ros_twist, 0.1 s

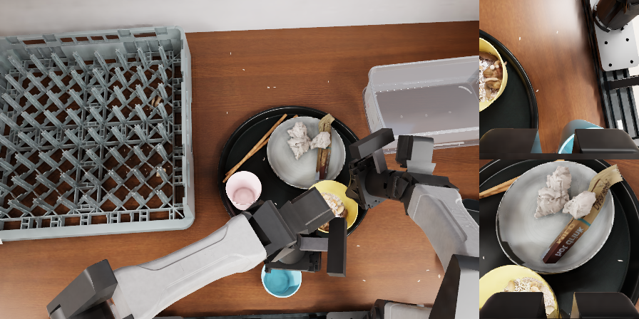R 278 -222 45, 41 44 -80, 49 -85 -22, 2. L 134 -54 105, -14 -37 -92, -98 17 8, 5. Camera 37 17 902, 36 1 -93, -3 -100 -2

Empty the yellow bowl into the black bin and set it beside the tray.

right_twist: {linear: {x: -0.015, y: 0.006, z: 0.029}, angular: {x: 0.03, y: 0.06, z: 0.03}}
right_gripper: {position: 0.000}
left_twist: {linear: {x: 0.000, y: 0.000, z: 0.004}, angular: {x: 0.00, y: 0.00, z: 0.00}}
left_gripper: {position: 0.000}
